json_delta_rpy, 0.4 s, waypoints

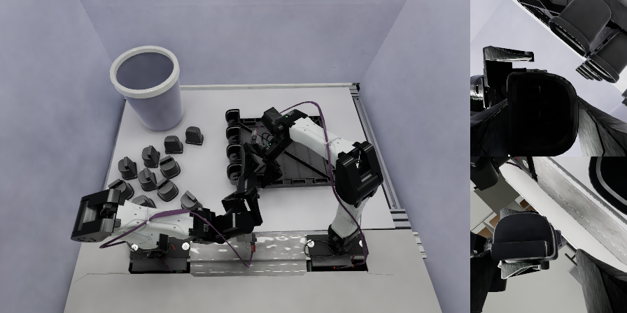R 180 -19 183, -43 65 -62, -3 -70 -71, 86. L 143 2 170, 66 -55 -51, 12 75 -65, 60. Camera -169 45 960, 49 0 -87, -2 -100 -1

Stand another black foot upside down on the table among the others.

{"right": {"position": {"x": -8.0, "y": 14.5, "z": 4.0}, "rotation": {"roll": 3.0, "pitch": -1.3, "yaw": 0.5}, "grip": 1.00}, "left": {"position": {"x": 0.8, "y": 0.1, "z": 0.9}, "rotation": {"roll": -0.1, "pitch": -0.3, "yaw": 0.3}, "grip": 0.22}}
